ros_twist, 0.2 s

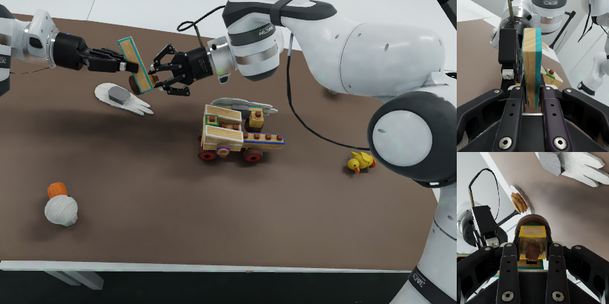R 566 111 137, -22 91 -35, -44 -41 -79, 32. L 551 142 192, -6 -99 -12, -87 -1 49, 16. Camera 8 11 714, 52 -15 -84, -2 -99 16

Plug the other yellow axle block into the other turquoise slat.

right_twist: {linear: {x: -0.015, y: 0.000, z: 0.012}, angular: {x: 0.00, y: 0.00, z: 0.00}}
right_gripper: {position: 0.000}
left_twist: {linear: {x: 0.000, y: 0.000, z: 0.000}, angular: {x: 0.00, y: 0.00, z: 0.00}}
left_gripper: {position: 0.000}
